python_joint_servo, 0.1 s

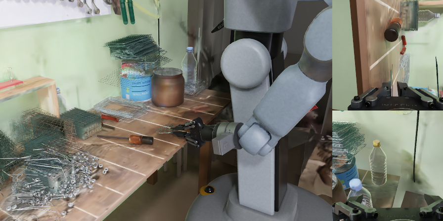R joints -118 71 70 135 25 -30 -30, 292 -336 267, 76 21 -61, 26 -97 -1, 103. L joints 107 -72 -12 -80 -104 -9 48, 194 189 22, 96 -15 -24, 24 -4 97, 13. Camera -258 987 484, 47 -79 -39, -86 -52 0
right.servo_j([-2.055, 1.231, 1.214, 2.348, 0.435, -0.518, -0.529])
right.gripper.move(0.103)
left.servo_j([1.861, -1.261, -0.216, -1.400, -1.807, -0.158, 0.833])
left.gripper.move(0.013)

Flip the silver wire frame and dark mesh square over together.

left.servo_j([1.930, -1.221, -0.223, -1.558, -1.812, -0.196, 0.626])
left.gripper.move(0.014)
